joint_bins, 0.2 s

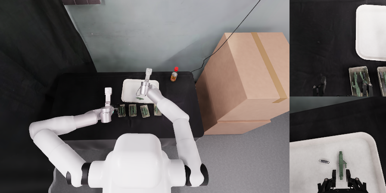R joints 72 -1 -93 -34 125 24 -51, 642 -53 41, 49 -9 -87, -18 -98 0, 21. L joints -86 52 115 -114 -122 1 59, 461 206 93, 58 5 -81, 8 -100 0, 70. Camera -4 -22 1184, 45 -1 -90, 1 -100 1

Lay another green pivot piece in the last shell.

128 127 128 129 128 128 128 80 128 128 128 128 128 128 128 254
